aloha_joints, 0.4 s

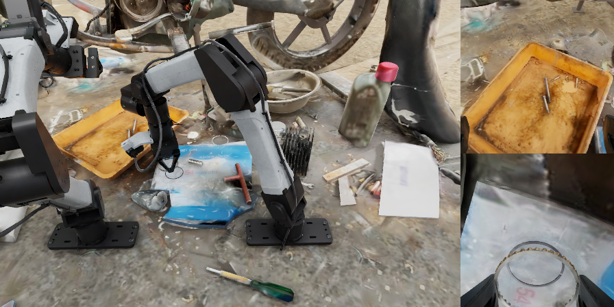R joints 56 116 89 -65 0 -52, 207 78 55, -3 -3 -100, 95 31 -4, 56. L joints 17 53 66 -49 15 10, 278 272 304, 82 -2 -57, -1 -100 1, 98. Camera -448 -93 636, 76 0 -65, -1 -100 -1
[0.305, 0.919, 1.150, -0.856, 0.265, 0.178, 1.00, 0.973, 2.031, 1.551, -1.137, -0.008, -0.914, 0.57]

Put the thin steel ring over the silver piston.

[0.305, 0.919, 1.150, -0.856, 0.265, 0.178, 1.00, 0.973, 2.009, 1.558, -1.129, -0.002, -0.914, 0.53]
